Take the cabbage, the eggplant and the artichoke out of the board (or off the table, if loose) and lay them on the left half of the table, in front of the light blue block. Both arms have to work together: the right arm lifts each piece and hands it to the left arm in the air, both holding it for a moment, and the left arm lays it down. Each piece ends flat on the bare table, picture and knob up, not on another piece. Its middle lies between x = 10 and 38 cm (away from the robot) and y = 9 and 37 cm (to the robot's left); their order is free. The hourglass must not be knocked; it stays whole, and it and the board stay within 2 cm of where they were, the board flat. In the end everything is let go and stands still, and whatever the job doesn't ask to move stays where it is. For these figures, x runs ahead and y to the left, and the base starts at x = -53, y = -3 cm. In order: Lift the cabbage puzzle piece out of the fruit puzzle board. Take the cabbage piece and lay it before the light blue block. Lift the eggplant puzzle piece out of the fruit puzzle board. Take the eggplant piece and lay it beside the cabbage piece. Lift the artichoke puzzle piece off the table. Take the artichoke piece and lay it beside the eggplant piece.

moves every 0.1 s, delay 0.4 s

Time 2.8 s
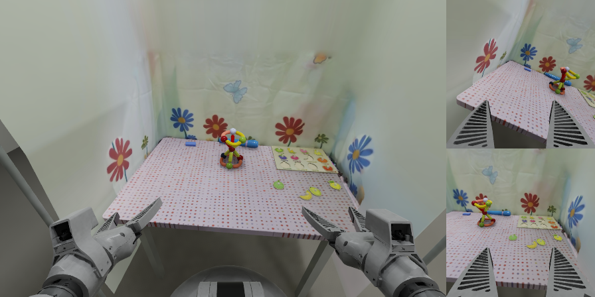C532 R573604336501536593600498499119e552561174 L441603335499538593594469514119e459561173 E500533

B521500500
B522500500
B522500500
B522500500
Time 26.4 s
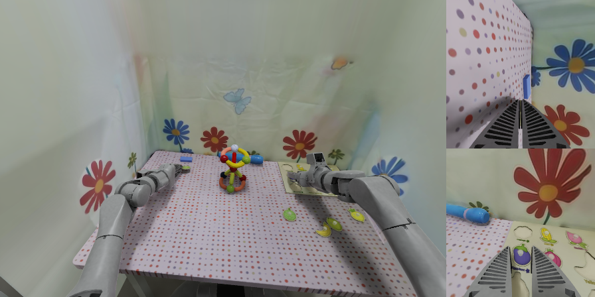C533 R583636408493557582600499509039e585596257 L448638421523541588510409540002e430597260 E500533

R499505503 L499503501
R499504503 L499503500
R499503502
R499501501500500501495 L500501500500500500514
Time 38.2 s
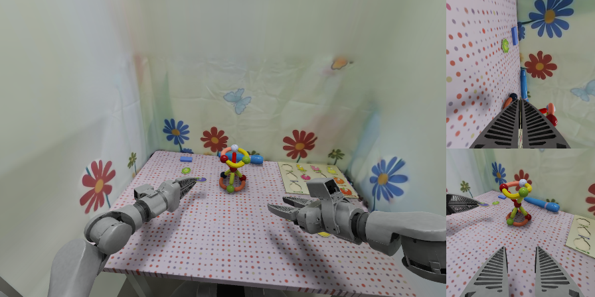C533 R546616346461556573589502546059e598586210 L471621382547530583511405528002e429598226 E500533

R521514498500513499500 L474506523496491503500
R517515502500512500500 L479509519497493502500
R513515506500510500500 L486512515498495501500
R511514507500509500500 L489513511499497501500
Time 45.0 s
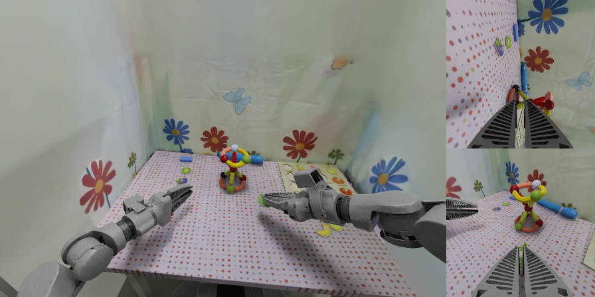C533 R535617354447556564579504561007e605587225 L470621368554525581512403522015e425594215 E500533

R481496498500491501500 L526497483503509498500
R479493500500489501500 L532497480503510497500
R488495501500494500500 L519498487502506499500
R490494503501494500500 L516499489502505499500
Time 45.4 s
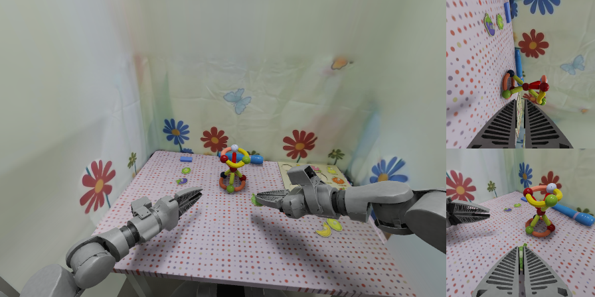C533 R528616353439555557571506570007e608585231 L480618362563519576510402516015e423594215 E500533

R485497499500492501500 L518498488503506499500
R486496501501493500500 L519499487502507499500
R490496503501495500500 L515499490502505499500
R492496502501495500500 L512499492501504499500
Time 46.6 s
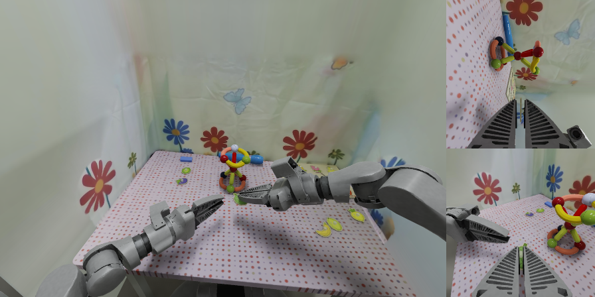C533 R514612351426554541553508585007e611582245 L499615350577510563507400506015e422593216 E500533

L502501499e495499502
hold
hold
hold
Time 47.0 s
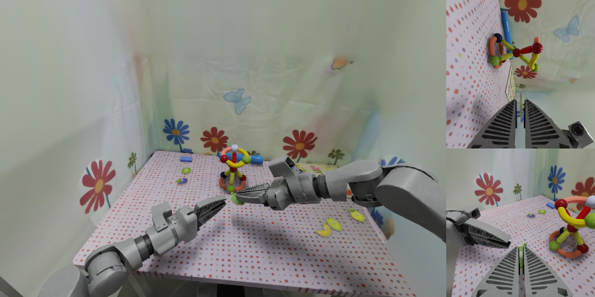C533 R512612351426554540552507585007e611583247 L501615348577509563507400506015e423593215 E500533

hold
hold
hold
hold
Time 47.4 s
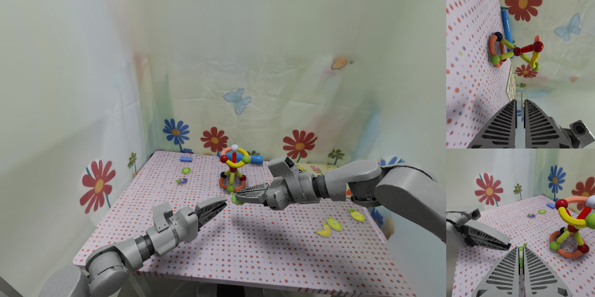C533 R512612351426554540552508585007e611583247 L502615348578510562508400506015e422593215 E500533

L504500504
L508500507
L509500508
L506502506
L504503504
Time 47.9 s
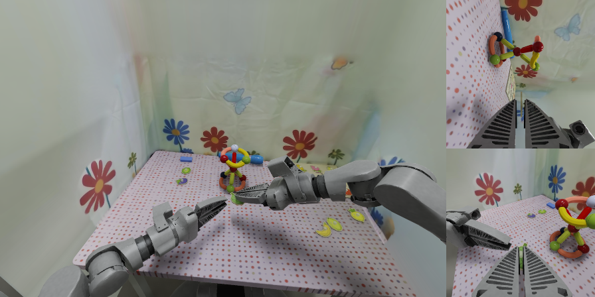C533 R511612351426554540552508585007e610583247 L502615348578509562507400506015e422593216 E500533

L504504504
L504504504
L504504504
L504504504
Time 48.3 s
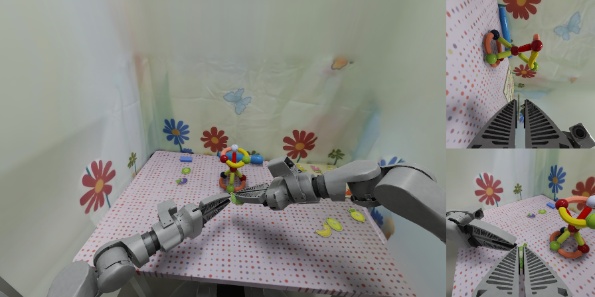C533 R511612351426554540552508585007e610583247 L505614351578508562506400505015e423594218 E500533

L504504504
L502504502500500501495
L501504501500500501495
L500503500500500501493
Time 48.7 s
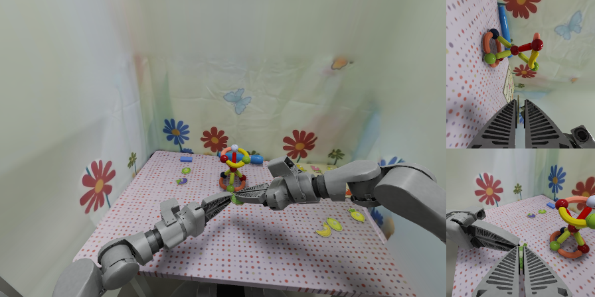C533 R511612351426554540552508585007e610583247 L506614352578508562506400505015e424595219 E500533

L500503500499500501495
L500502500500500500495
hold
hold
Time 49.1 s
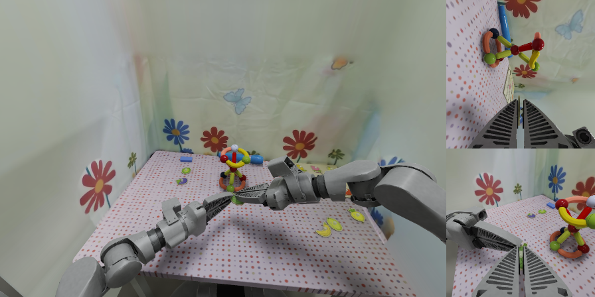C533 R511612351426554540552508585007e610583247 L507615353578509562507400505008e424595220 E500533

hold
L501500500500500500505
hold
hold
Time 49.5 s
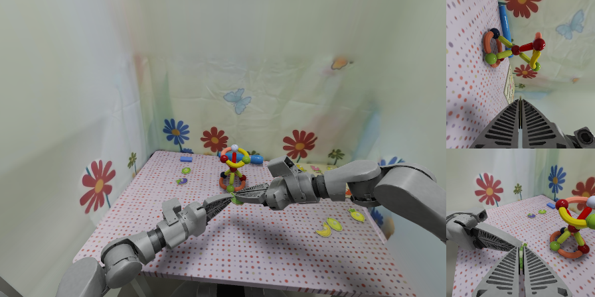C533 R511612351426554540552508585007e610583247 L507615353578509562507400505002e424595220 E500533

hold
R500500500500499500514
R500500500500499500512
R500499500500500500508
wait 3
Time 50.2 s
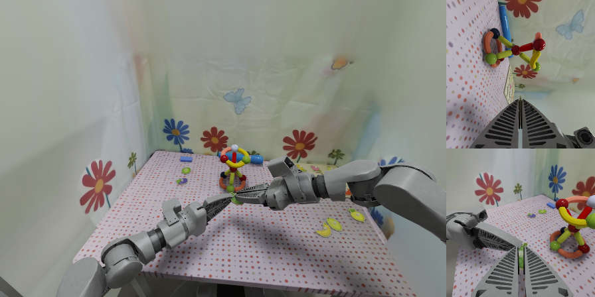C533 R511612351426554540551508585013e610583247 L507615353578509562507400505002e424595220 E500533

R507495497500500500540 L489502505499499501500
R512491494500500500540 L479503509499498501500
R513492490499499500527 L468504514497494501500
R511494489499499500508 L466504515496491502500
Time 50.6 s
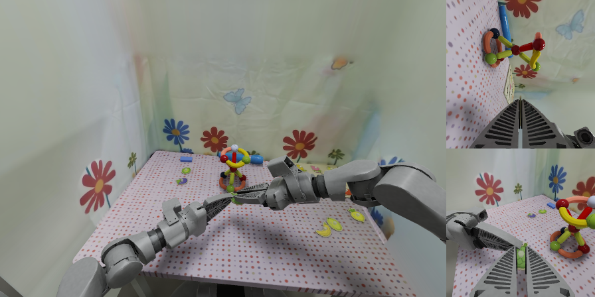C533 R511612351426554540551508585017e611583247 L507615353578509562507400505002e424595220 E500533

R510494490 L466504515495490502500
R509494490 L466504514495489502500
R510494491 L464504515495489502500
R510493491 L463504515495489502500
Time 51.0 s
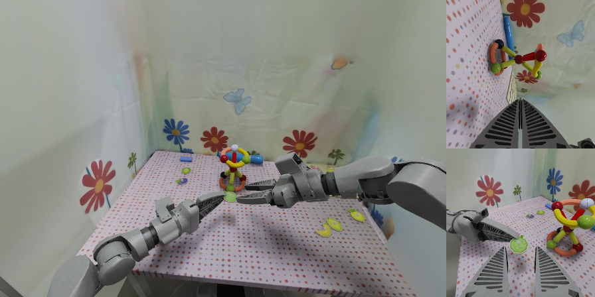C533 R516608350426554540552507585058e613581245 L499617357575512566509401508002e423595220 E500533

R505496493 L475502511497493501500
R505496493 L476502511497492501500
R508493492 L468505513496490502500
R510493491 L463505515495489502500
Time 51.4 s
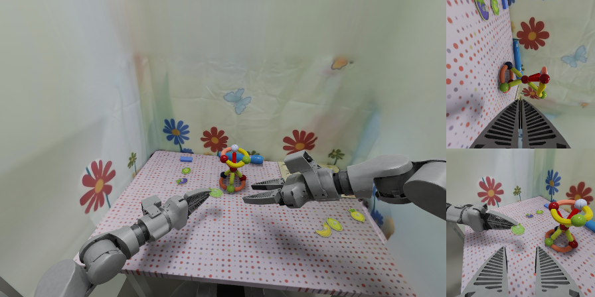C533 R521605347426554540552507585059e615579242 L486618363564520574511402516002e425595217 E500533

R506497492 L475503510497493501500
R504498493 L475502511497492501500
R506496493 L468505514496490502500
R507495493 L463507516495489503500
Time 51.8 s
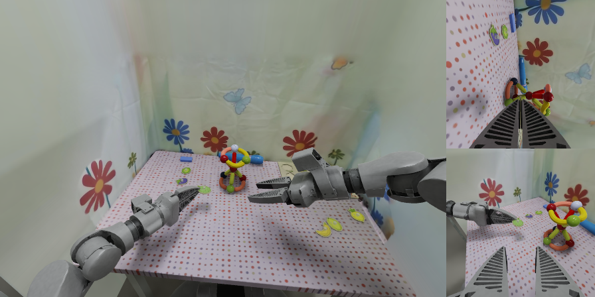C533 R525602345426554541552507585059e617577239 L475620368554526580512403523002e426595216 E500533

R504497494 L474505511497493502500
R500499496 L474507511497492502500
R499501497 L469514513496490503500
R499501498 L466515514496489502500
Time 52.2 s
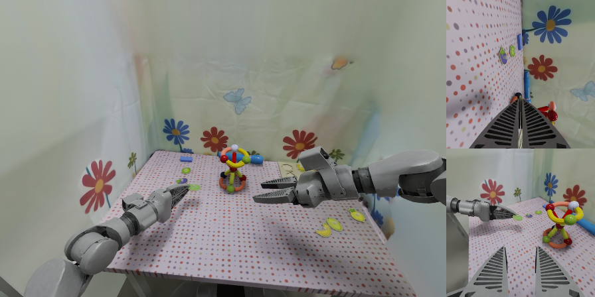C533 R528600344426554540552507585059e618576237 L464622372544531584512405529002e428596216 E500533

L477510509497492501500
L485515505497495501500
L490519503498496501500
L492520503498496501500
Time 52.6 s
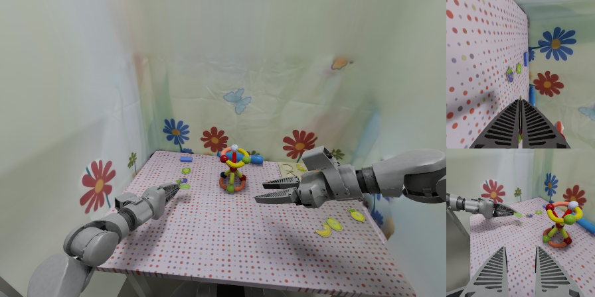C533 R528599343426554540552507585059e618576236 L454626377533537587511407535002e430597218 E500533

L494516502498497500500
L495513502
L496509501500498500500
L497508500
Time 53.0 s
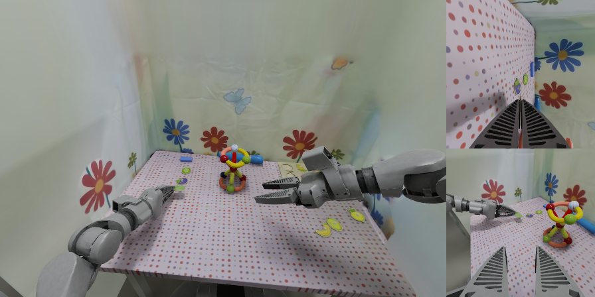C533 R528599342426554540551507585059e618576236 L448632379526540588511408538002e432598219 E500533

L498509499
L498510499
L498509499
L499508499
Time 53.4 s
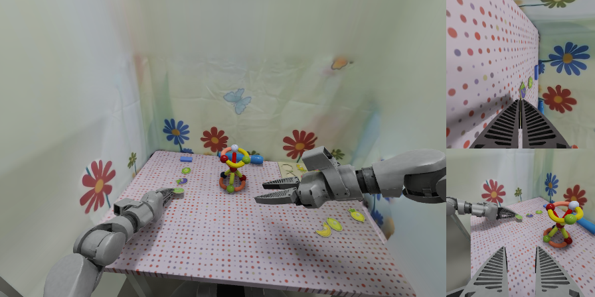C533 R528599342426554540551507586059e618575236 L447636380523540588510408539002e433598219 E500533

L498508499
L498507499
L498505499
L498503500
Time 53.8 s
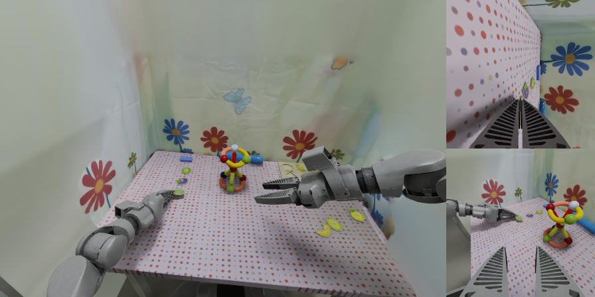C533 R528599342426554540551507586059e618575236 L447638380523540589510408539002e434598219 E500533

L498502500
L498502500
hold
L499501500499500500514
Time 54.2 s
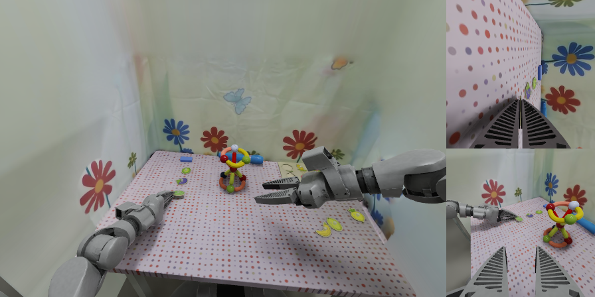C533 R528599342426554540551507586059e618575236 L447640380523540589510408539002e434598219 E500533

L499500500499500500510
L496500495500500500505
L492498489
L485496481
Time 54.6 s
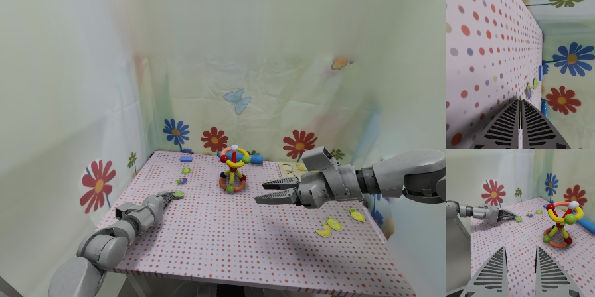C533 R528599342426554540551508586059e618575236 L447640380523541588510409540004e433598219 E500533

L483493476
L485484478
L489475481
L494468488500501500537
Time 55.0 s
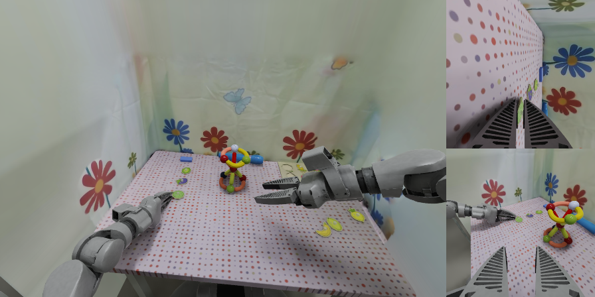C533 R528599342426554540551508586059e618575236 L444640378522541588510409540011e432597217 E500533

L497467492500501500537
L499472496500501500520
L500478498
L499488499
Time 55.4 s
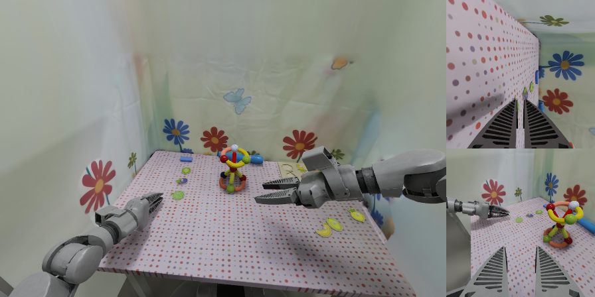C533 R528599342426554540551508586059e618575236 L438634371522541589509409540011e430595211 E500533

L499494500
hold
hold
hold
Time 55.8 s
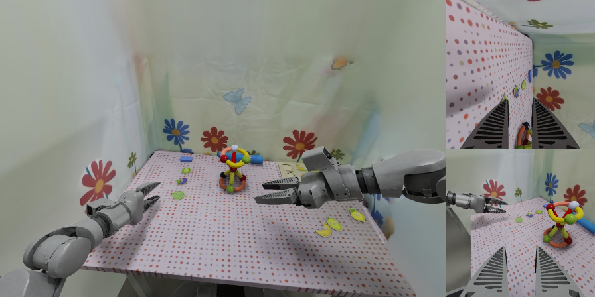C533 R528599342426554540551508586059e618575236 L438622369523541588510409540046e429594209 E500533

hold
hold
hold
hold
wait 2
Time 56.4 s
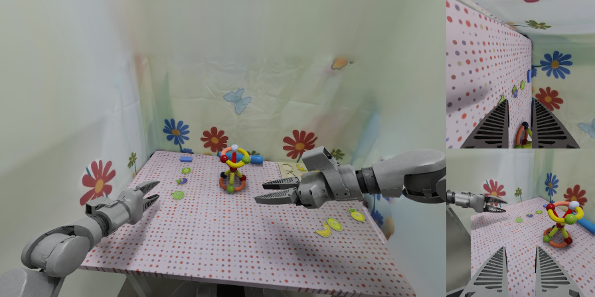C533 R528599342426554540551508586059e618575236 L438622369523541588510409540046e429594209 E500533

hold
hold
hold
hold
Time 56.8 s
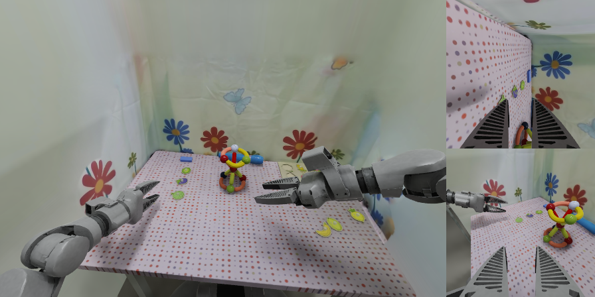C533 R528599342426554540551508586059e618575236 L438621369523541588510409540046e429594209 E500533

hold
hold
hold
hold
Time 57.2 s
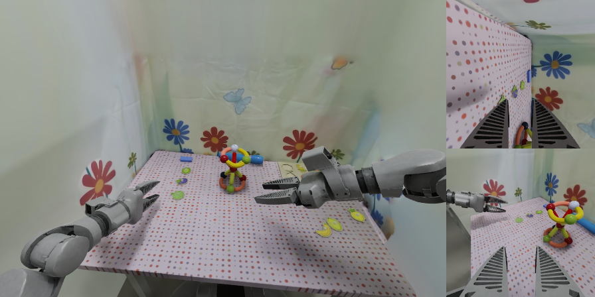C533 R528599342426554540551508586059e618575236 L438621369523541588510409540046e429594209 E500533

done
